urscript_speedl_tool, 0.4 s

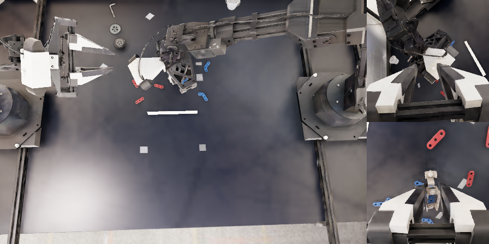R -19 751 340, 0 100 4, -46 -3 89, 16. L -156 533 274, 90 40 15, -13 58 -80, 27. Camera 785, 0 97 25, 100 0 0

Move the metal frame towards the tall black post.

speedl(in_tool([-0.042, 0.092, 0.002, 0.00, 0.03, -0.47]), a=5) # right
rq_move(255) # right
speedl(in_tool([-0.036, 0.000, 0.036, -0.13, -0.20, 0.40]), a=5) # left
rq_move(136) # left
